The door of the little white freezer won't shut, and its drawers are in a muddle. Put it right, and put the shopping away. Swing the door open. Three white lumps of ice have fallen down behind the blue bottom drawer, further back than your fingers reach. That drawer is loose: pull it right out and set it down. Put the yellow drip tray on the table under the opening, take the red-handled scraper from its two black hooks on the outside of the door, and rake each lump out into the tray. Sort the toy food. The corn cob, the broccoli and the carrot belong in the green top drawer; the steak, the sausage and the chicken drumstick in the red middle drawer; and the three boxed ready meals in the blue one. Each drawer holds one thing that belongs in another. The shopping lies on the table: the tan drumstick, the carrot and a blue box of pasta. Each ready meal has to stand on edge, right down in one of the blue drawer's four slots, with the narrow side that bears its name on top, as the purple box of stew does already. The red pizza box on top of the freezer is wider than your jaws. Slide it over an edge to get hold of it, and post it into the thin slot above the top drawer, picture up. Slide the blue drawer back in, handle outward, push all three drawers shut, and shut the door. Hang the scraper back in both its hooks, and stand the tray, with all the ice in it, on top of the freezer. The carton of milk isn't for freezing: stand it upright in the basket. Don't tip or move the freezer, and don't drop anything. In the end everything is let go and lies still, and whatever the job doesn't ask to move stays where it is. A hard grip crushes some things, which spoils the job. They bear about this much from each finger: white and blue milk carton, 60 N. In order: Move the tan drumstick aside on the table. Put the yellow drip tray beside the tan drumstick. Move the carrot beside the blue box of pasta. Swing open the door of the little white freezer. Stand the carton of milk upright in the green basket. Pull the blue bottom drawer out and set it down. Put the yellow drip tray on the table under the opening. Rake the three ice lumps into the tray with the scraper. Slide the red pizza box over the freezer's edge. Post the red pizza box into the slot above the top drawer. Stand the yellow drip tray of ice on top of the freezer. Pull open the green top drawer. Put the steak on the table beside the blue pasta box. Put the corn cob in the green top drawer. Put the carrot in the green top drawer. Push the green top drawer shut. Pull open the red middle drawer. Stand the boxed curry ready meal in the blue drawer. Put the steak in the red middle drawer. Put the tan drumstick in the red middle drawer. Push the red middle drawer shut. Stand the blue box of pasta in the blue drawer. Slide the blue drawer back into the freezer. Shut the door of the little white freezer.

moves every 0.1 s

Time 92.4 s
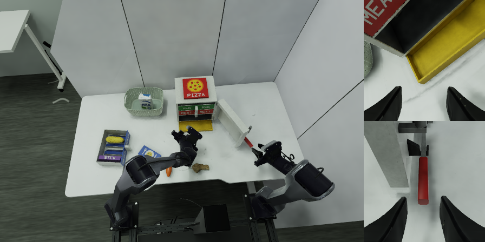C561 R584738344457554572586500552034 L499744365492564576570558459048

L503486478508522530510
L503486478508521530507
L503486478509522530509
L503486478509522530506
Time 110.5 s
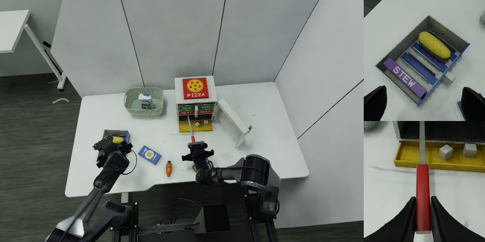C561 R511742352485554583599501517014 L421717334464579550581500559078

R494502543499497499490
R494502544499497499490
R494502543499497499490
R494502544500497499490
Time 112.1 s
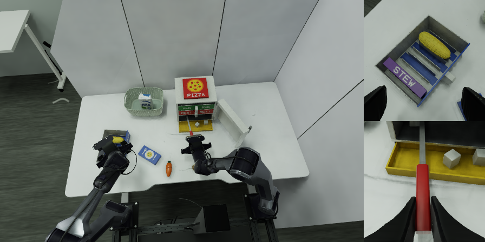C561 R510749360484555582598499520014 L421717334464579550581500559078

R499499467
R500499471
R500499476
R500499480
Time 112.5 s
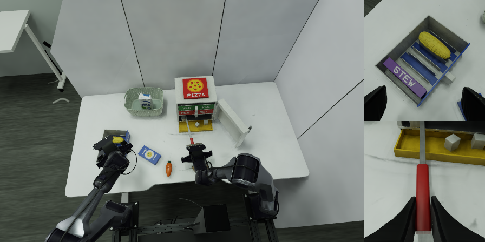C561 R510749350484555582598499520014 L421717334464579550581500559078

R500499487
R500499489
R500500491
R500500490
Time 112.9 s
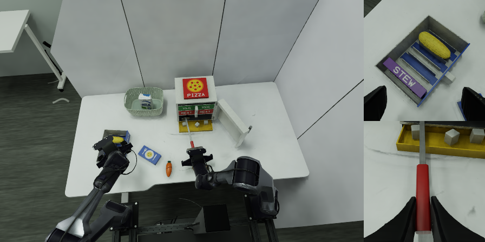C561 R510749346484555582598499519014 L421717334464579550581500559078

R500500491
R500500491
R499500491
R499500493
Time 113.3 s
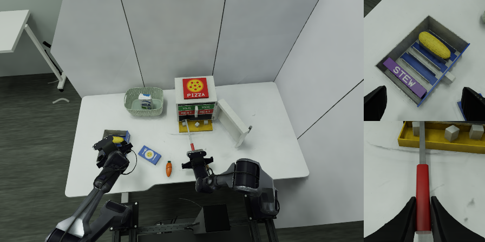C561 R510749343484555582598499519014 L421717334464579550581500559078

R500499496
hold
hold
hold
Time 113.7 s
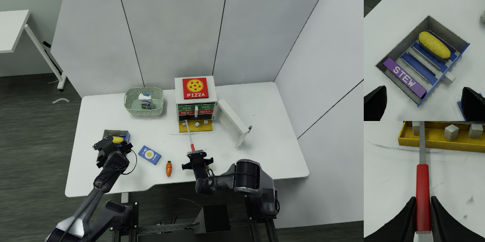C561 R511749342484554582598499519014 L421717334464579550581500559078

hold
R502490490499498501490
R505481481499496501490
R508465478502492504490
R510455479505488506490
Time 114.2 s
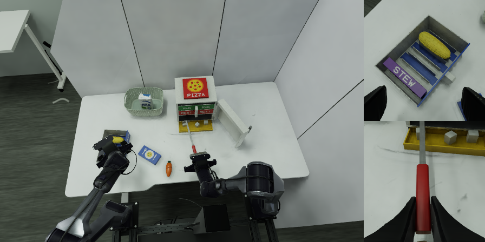C561 R513740337478553582597504524014 L421717334464579550581500559078

R509440488510485513490
R507430496514482518490
R505424501517482522490
R505422502519484523490
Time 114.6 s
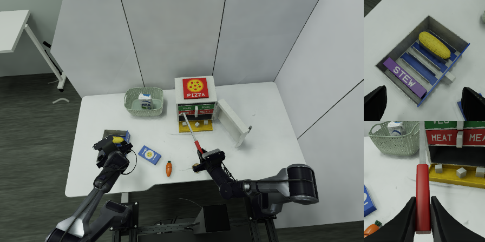C561 R516717335454534582589519542014 L421717334464579550581500559078

R506422502520486523490
R506421502521488522490
R517425505524491517490
R526429506527494513490
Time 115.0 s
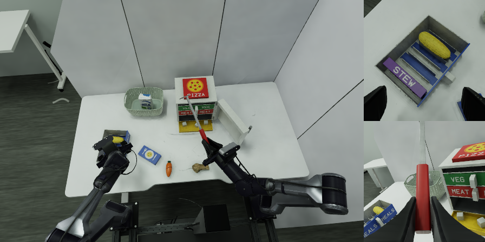C561 R521692337440500580577530557014 L421717334464579550581500559078

R543448510527501504490
R554465513525507498490
R563483516520514491490
R566494517516518486490
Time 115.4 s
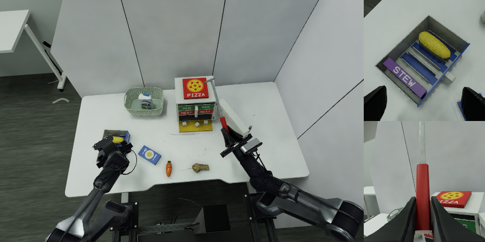C561 R541680343450477583583514554014 L421717334464579550581500559078

R567499518511522482490
R567502519508524480490
R566508520502524478490
R566514521497523477490
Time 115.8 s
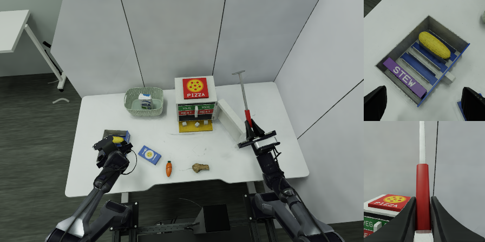C561 R562680350468477592595494531014 L421717334464579550581500559078

R557532518487517478490
R548544516480511480490
R533562513472503487490
R522573510468497492490
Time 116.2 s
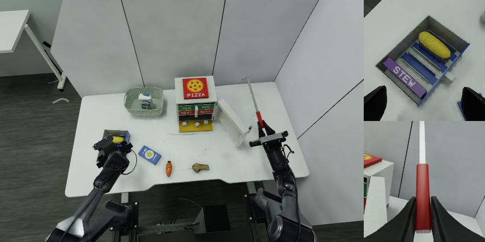C561 R579696355479504598595475521014 L421717334464579550581500559078

R515575508467493498490
R513574506467491501490
R513570505468489503490
R513569504469487505490
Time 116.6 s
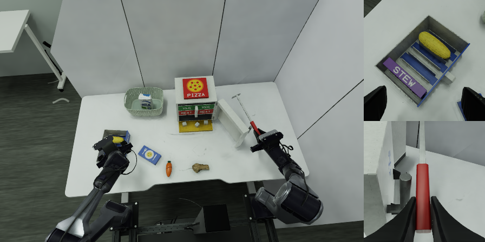C561 R582721357467539586591488540014 L421717334464579550581500559078

R507561500475489504490
R500554496481491503490
R492540492489495501490
R488530491495498499490
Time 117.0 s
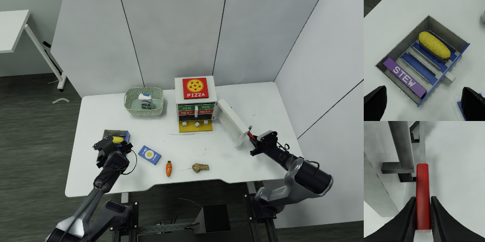C561 R580736355457553573587501550014 L421717334464579550581500559078

R491518494
R497511497
R502506500
R503506500
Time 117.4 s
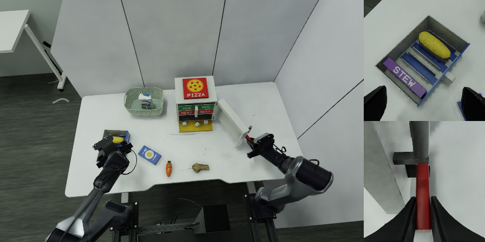C561 R578738354457553573587501550014 L421717334464579550581500559078

R503506500
R503505500
R502504500
R502502500
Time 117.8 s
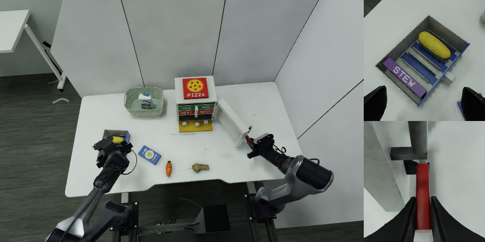C561 R579740354458554573587501550014 L421717334464579550581500559078

hold
hold
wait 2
R501505499
R501508499
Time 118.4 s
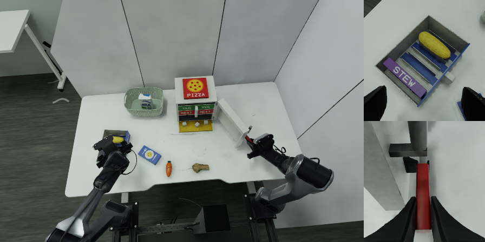C561 R579741354458555572587501550014 L421717334464579550581500559078

R500509498
R500507498501500501490
R500506499
R499505499
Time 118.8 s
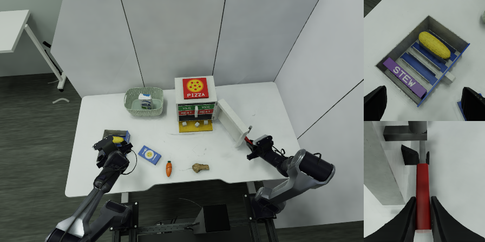C561 R579744353458556572586501550014 L421717334464579550581500559078

R499506499
R499505499
R499502499
hold
